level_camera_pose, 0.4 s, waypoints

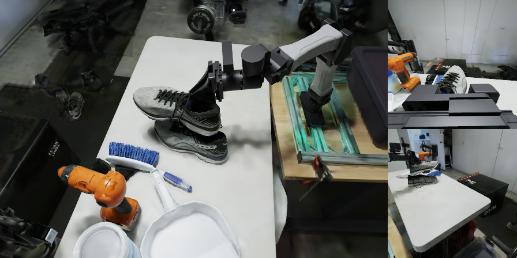R 6 550 523, -98 18 4, 3 -2 100, 19. Camera 768, 1 81 58, 100 -1 0
R502637381402518504503498600019

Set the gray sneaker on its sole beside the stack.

R506640411404526493494505600000
